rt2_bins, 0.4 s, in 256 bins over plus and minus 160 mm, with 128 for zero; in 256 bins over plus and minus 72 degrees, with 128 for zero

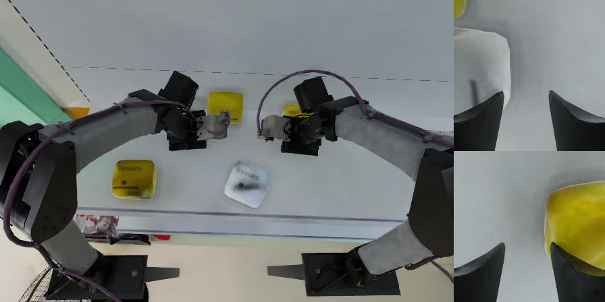R 339 -223 45, 24 14 -96, 97 -8 23, 50. L 355 115 47, 22 -30 -93, -97 -3 -22, 50. Camera 6 9 707, 42 -2 -91, -1 -100 1

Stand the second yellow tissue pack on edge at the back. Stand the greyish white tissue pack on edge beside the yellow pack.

0 140 125 157 129 135 129 109 141 133 156 128 134 126 109
